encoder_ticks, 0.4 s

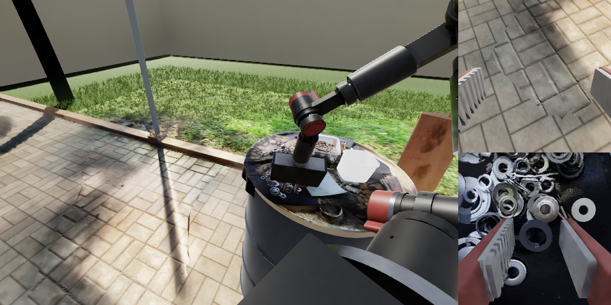R joints 59 58 -69 -118 105 55 109, 335 -494 20, 20 -27 -94, -80 -60 0, 31. L joints -89 -97 87 -56 36 7 -27, 548 406 -424, 74 3 -67, 1 -100 -3, 70. Torso joints 506. Base. Head -40 33. Camera 91 -31 483, 64 -53 -56, -63 -77 1
2718,2710,1263,707,3241,2679,3288,31,1041,942,3042,1414,2456,2129,1739,70,506,0,0,2048,1593,2424

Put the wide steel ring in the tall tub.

2709,2711,1261,704,3230,2672,3298,31,1041,942,3042,1414,2456,2129,1739,70,506,0,0,2048,1594,2423
